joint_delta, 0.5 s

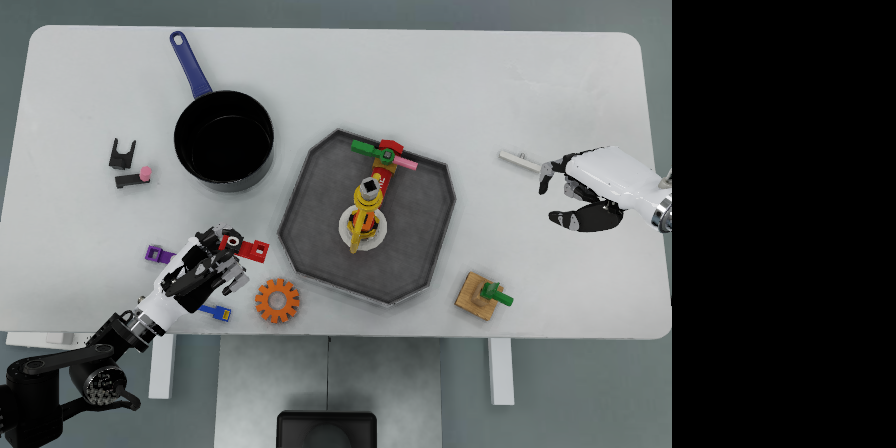R joints 76 -75 12 86 -65 34 10, 411 -291 214, -20 66 -72, 94 34 5, 27, tips -54 114 196, -55 177 187, -64 128 153, -84 130 144, -104 131 134. L joints -44 57 8 -112 -10 -8 -44, 348 134 209, 38 -59 71, 83 -12 -55, 25, tips 38 126 192, 44 180 195, 56 131 159, 76 135 150, 96 137 141. Camera 181 -6 993, 24 0 -97, 2 -100 0

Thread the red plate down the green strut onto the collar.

R417510450345462445622505t500500500i500500500 L820424224644671423504475t500500500
